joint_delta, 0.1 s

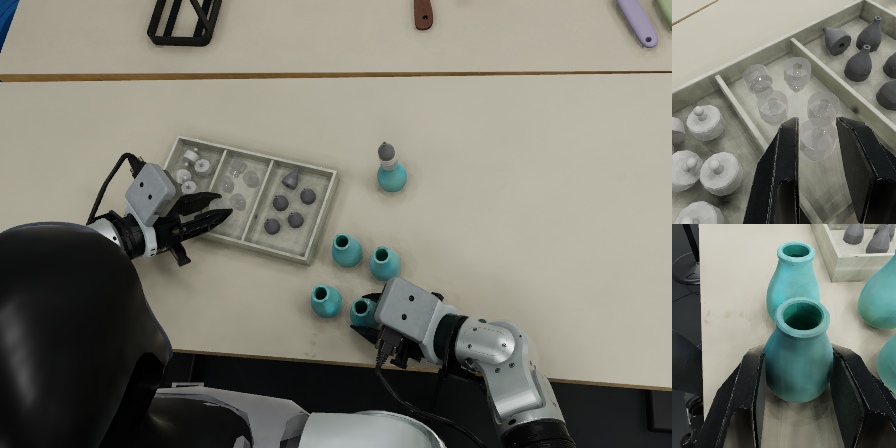R joints 10 -44 8 -14 21 -7 54, 173 -100 20, 32 87 -37, 94 -35 -1, 29. L joints -22 39 -10 -14 -19 33 -38, 310 88 36, 53 -69 -49, -79 -62 1, 19. Camera -8 -203 742, 37 18 -91, 4 -98 -18

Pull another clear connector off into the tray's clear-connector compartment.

R500500500500500500500522 L499501501503500498498515
